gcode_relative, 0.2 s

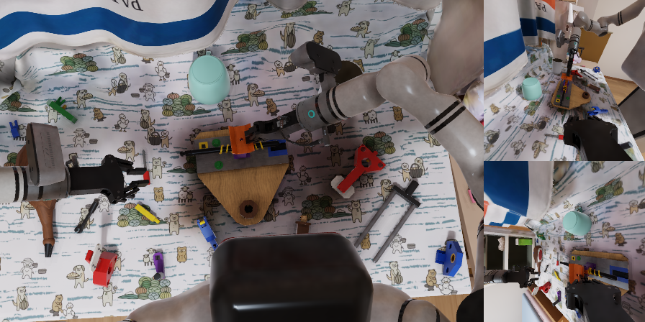R 325 -6 125, -6 69 -72, 4 -72 -69, 4. L 258 211 149, 10 -79 -61, -96 -23 13, 20. Camera 109 28 964, 20 -1 -98, -7 -100 0

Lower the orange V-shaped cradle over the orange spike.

T1 G91 G1 X-0.6 Y0.0 Z-2.9 A0.0 B0.0 C0.0 S0.0
T2 G91 G1 X0.0 Y0.0 Z0.0 A0.0 B0.0 C0.0 S19.2
